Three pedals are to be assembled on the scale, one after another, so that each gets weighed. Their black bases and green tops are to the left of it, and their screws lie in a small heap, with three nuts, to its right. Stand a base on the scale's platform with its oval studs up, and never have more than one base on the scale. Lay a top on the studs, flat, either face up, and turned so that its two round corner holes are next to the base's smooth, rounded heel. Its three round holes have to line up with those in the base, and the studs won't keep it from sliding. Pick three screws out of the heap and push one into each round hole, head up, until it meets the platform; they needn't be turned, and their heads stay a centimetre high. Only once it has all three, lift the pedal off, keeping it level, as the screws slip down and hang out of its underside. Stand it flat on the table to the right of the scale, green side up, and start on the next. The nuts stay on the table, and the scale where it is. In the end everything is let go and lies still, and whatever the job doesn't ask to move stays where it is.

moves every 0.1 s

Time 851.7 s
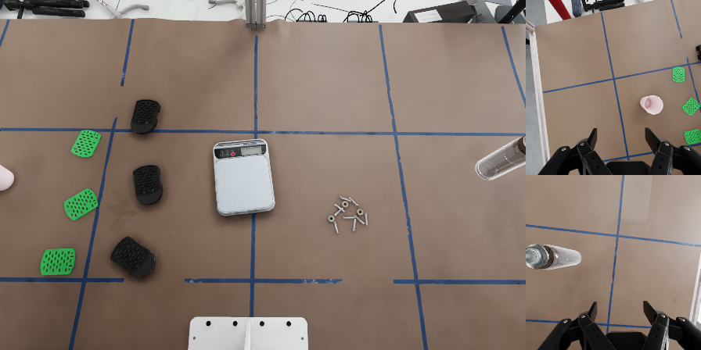C570 R697655308506600495599495512087 L295637318500600507598502482088

R494499499501500500460 L507501500
R488499497502500500460 L514501500500498500500
R469497493505500501460 L536503501499496500500
R453495489508499501490 L555505501499494500500
R432493484511499502460 L577507501499492500500
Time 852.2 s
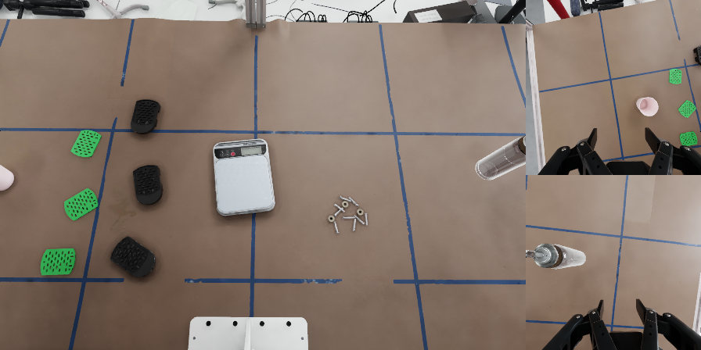C570 R691655306505600498599495511057 L302638318500600507599502484088

R416492480514499503460 L594508501498490500500
R405492478516499503462 L605509500498489500500
R398492476517499504465 L612509501498488500500
R394493475517499504469 L615512501498488499500
R392494474517499504480 L616514501498488499500
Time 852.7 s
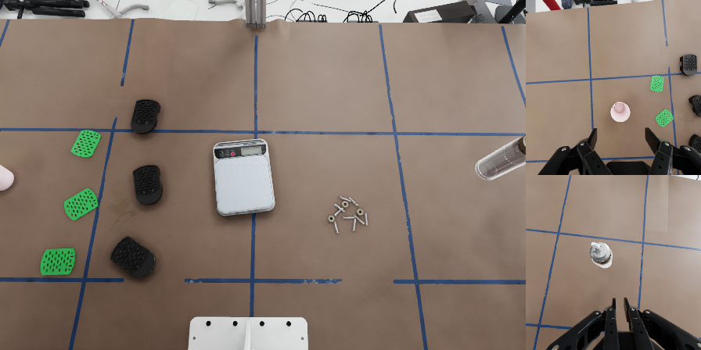C570 R664653300503599514599495512015 L333641319499600505600501496088

R392496474518499505494 L613523500498488499500
R391499474518499505500 L611531500498489499500
R391503474518499505500 L608542500499490500500
R391506474518499505500 L605550500499490500500
R392510474518499505500 L604556500499491500500
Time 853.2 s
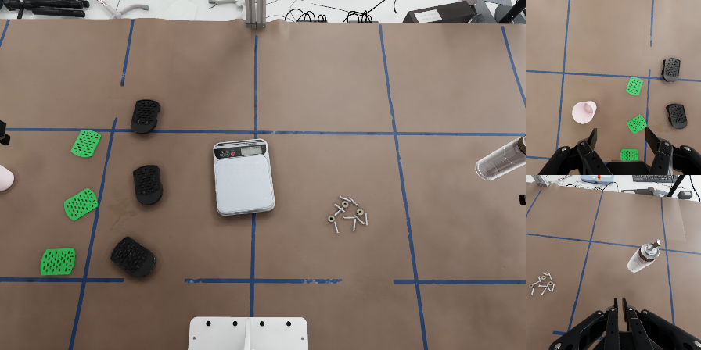C570 R631654292500595532599496512012 L366651319499600503600501507088

R392514474517498505500 L602560500499491499500
R394520474517498505500 L602561500499491499500
R395524473517498505500 L602562500499491499500
R396530473517498505500 L601562500499491499500
R397534473517499505500 L601562500499491499500
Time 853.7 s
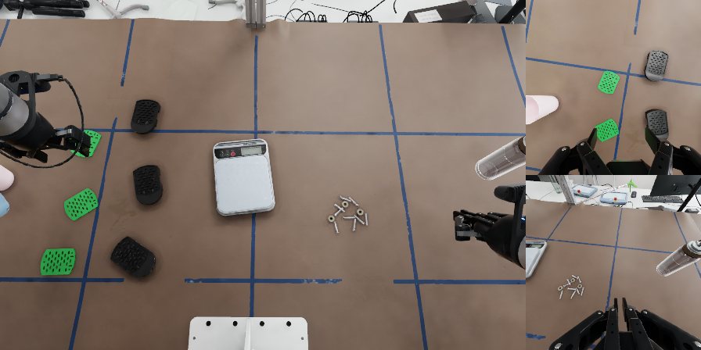C570 R600661285496587548599497514012 L396669319499600501599500517088

R399540474516499505500 L596559500499492499500
R402545474516499504500 L590556500499492499500
R405550475515498504500 L573545500499494500500
R407554475515498504500 L557535500499495500500
R415554477513498503500 L537522499499497500500
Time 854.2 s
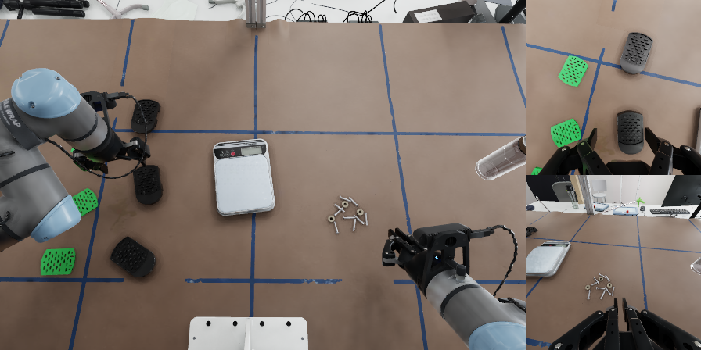C570 R571675279491578562599499515012 L421685319500600500597500524088

R423552479512499503500 L522513499
R439542484510499502500 L512507499
R453533488508499502500 L506504500
R470521492505500501500 L503502500
R482512495
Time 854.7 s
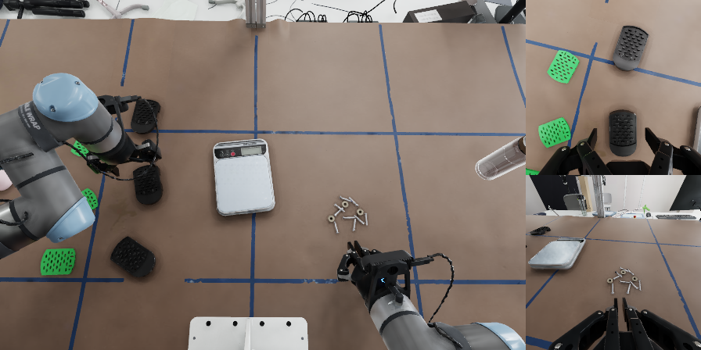C570 R554687274489571569599500516012 L425687319500600500597500525088

R490506497
R495503499
R498501499
R499501500
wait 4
R499501504 L502500497
R498503508 L504501495500501500500
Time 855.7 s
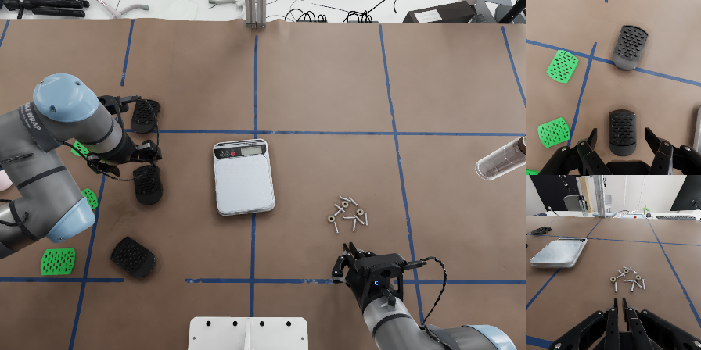C570 R552689274489571570599500515012 L425687319500600500597500525088

R494508518500499500500 L507506491
R492513527 L509512488500502500500
R491518531 L509521488
R491521532500498500500 L508528490500502500500
R493520526 L505532493
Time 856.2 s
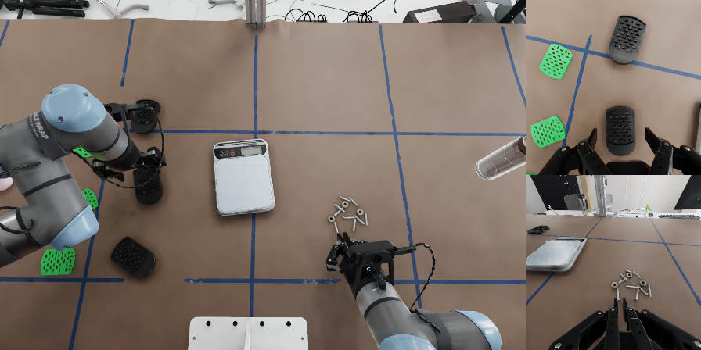C570 R550693281489571570599500517012 L427691316500600500597500523088

R495518518 L503532495
R497513511 L502526497
R499509506 L502519498
R499506504 L502513499
R500503502 L502508500
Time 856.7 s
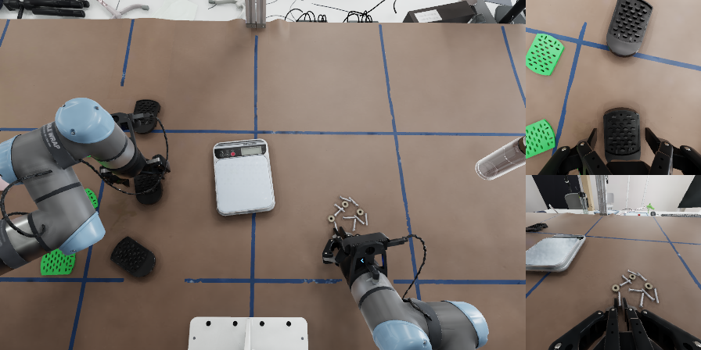C570 R549697284488571570598500518012 L427698315500600500597500523088

R500502501 L502504500
L502502500
L502501500
L501501500
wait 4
R500499501500500500487 L500500500500500500463
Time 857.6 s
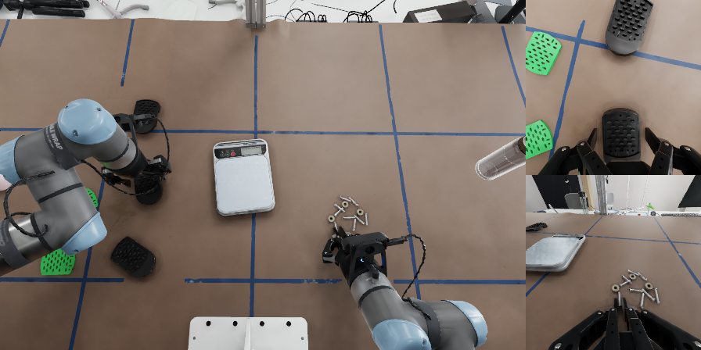C570 R549697284488571570598500518012 L428699315500600500597500523088

R500500501500500500487 L500500500500500500463
R500498500500500500487 L500500500500500500463
R500498500
R499492501498503500493 L500500500500500500474
R499487502496506500493 L500500500500500500485
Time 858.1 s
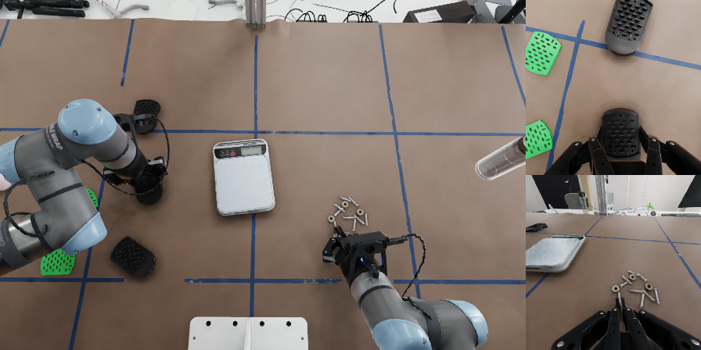C570 R549697285488571569599500517006 L428699315500600500597500523066

R496481507489517500493 L500494500500500500485
R492476512482528499493 L500489500500500500485
R487474519472543502493 L507480499500506500490
R484473524464556505493 L513473499500513500490
R481473527460566511493 L530472499500529500490
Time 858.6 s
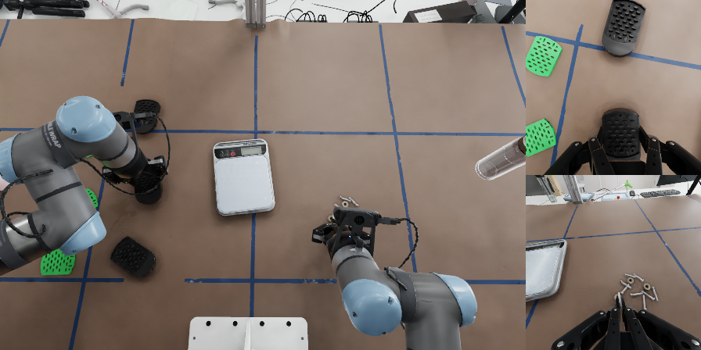C570 R546691289507585553599501484006 L429695315500600500598500518066

R479472529458572516493 L546472499500543500490
R475471530460575524493 L565478499500560500490
R473472531462576529493 L579483497500572500490
R470473533468576536493 L588487496500580500490
R469473535473576540493 L593490496500585500490
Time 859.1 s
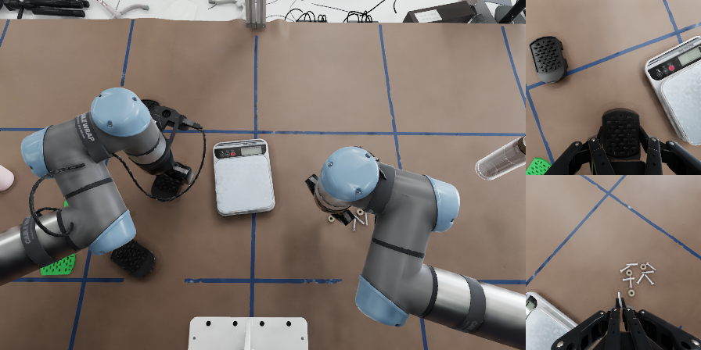C570 R538684298505600507558503419006 L449689315500600500590500457066

R468474537480574546493 L595492496500587500490
R469475538485572550493 L597492496500588500490
R473478536492564552493 L597493496500588500490
R476479533498557553493 L596493496500588500490
R482483526501544545493 L587495496500579500490
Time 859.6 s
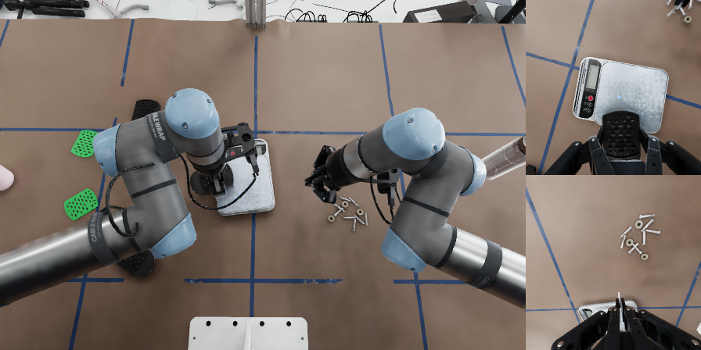C570 R529678310458590508488504401006 L477687313500600500521500402066

R487486520503533537493 L577497496500571500490
R492490511503521525493 L557499497500552500490
R496494506502512516493 L541501497500537500490
R498497503501506508493 L525501498500523500490
R499499501500503504493 L514501499500513500490
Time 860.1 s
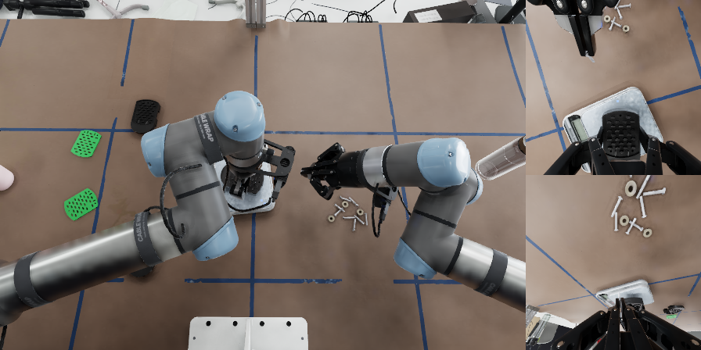C570 R526674314439576522466500406006 L493687312500600500470500404066

L508500500500507500490
L504500500500503500490
R500502499 L502500500
hold
hold
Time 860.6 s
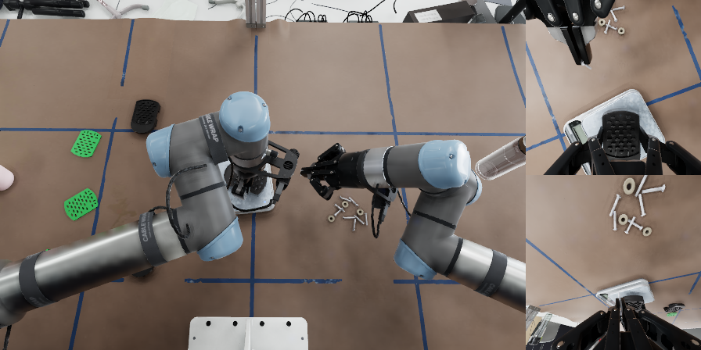C570 R526675314438575523465500406006 L495687312500600500465500406066

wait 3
L500501500
L500502500
L500505500
L500509500
L499510501
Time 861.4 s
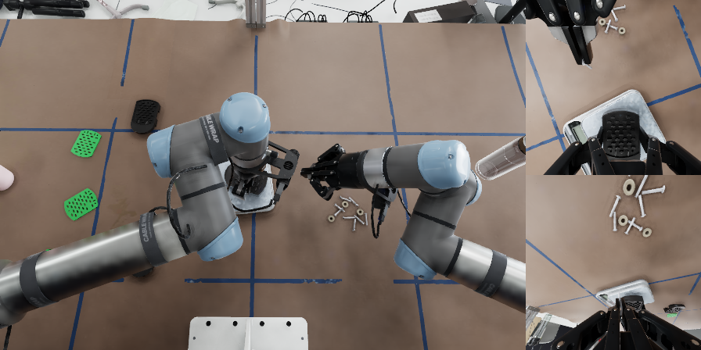C570 R526675314439576523465500406006 L495688312500600500465500406066

L499510501
L499508500500500500514
L500505500500500500512
L500502500500500500512
L499498500500500500512
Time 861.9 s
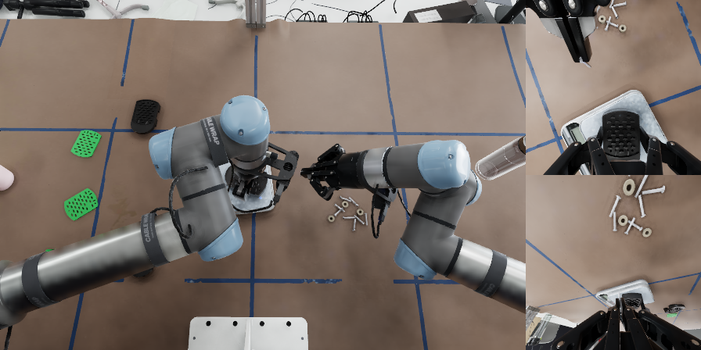C570 R526675314439576523465500406006 L495690312500600500465500406073

L494491499500503500511
L489485499500506500500
L469483497500517500500
L451484496500526500500
L428490493500540500500
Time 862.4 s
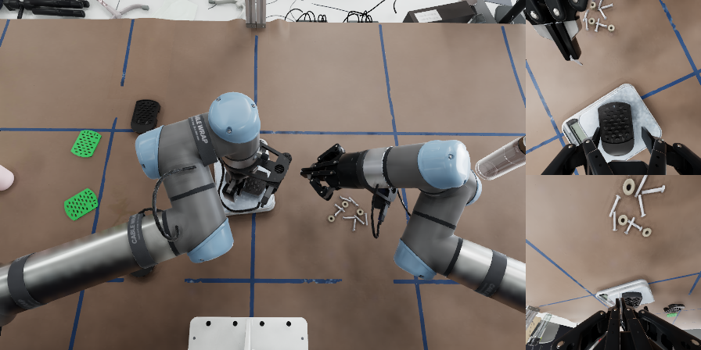C570 R526675314439576523465500406006 L492686312500600500457500410078

L410497491500550501500
L397503489500557501500
L389506488500561501500
L386508487500564500500
L384509487500565500500
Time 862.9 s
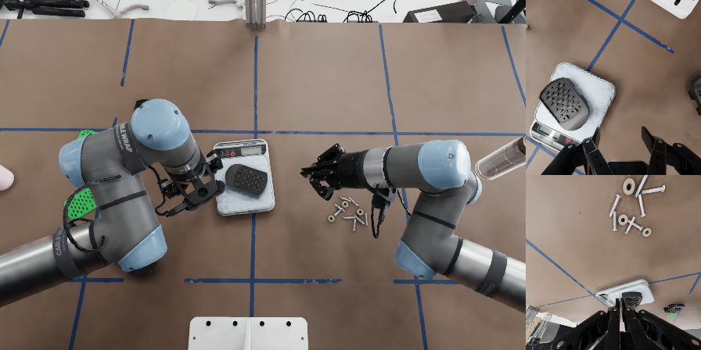C570 R526675314439576523465500406006 L460687308500600500413500451078

L383509487500566500500
L383509487500566500500
L383509486500566500500
L384509486500565500500
L384509486500565500500
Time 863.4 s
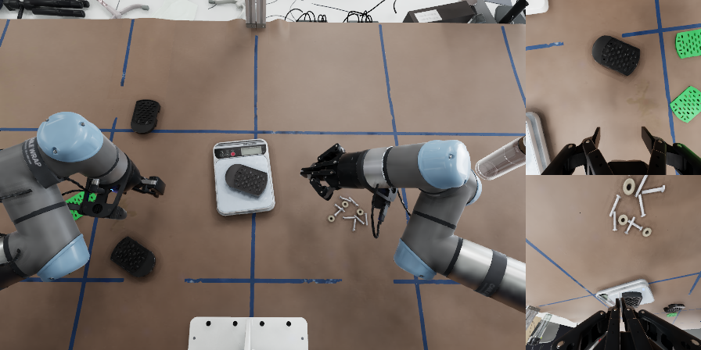C570 R526675314439576523465500406006 L425690304500600500402500519078

L384509486500565500500
L390508487500562500500
L397508488500558500500
L417506490500547500500
L435505492500536500500
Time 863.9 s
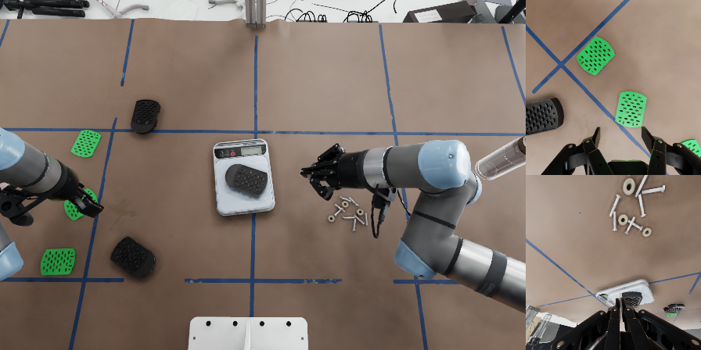C570 R526675314439576523465500406006 L394693301500600500431500572078

L457503495500523500500
L473502497500514500500
L485501498500507500500
L492500499500504500500
L495500500
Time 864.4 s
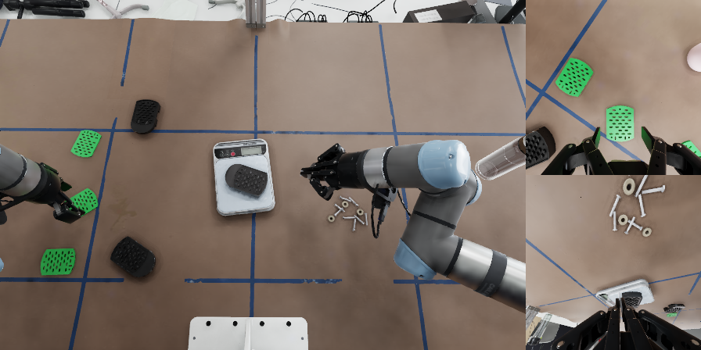C570 R526675314439576523465500406006 L386694300500600500443500582078

L496500500
L497500500
L498500500
hold
hold
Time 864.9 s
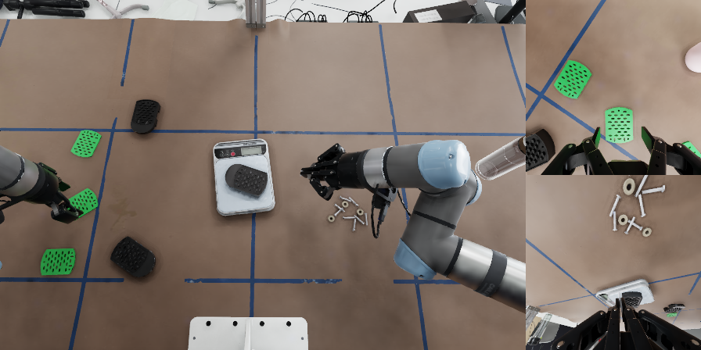C570 R526675314439576523465500406006 L385694300500600500444500583078

hold
hold
L501504500500499500489
L502507500500499500489
L503513500500500500489
L504518500
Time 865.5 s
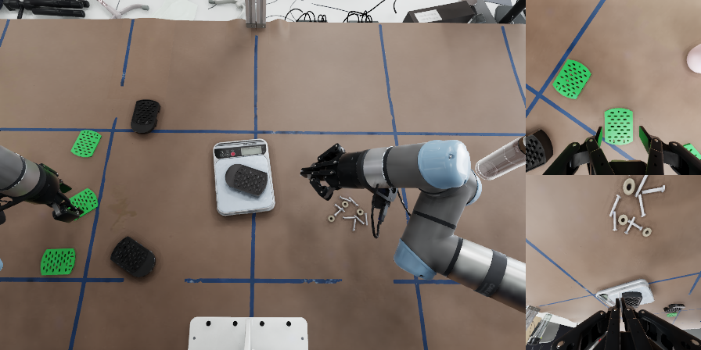C570 R526675314439576523465500406006 L385695300500600500443500582069

L504520500
L504520500
L503516500
L503511500
L502507500
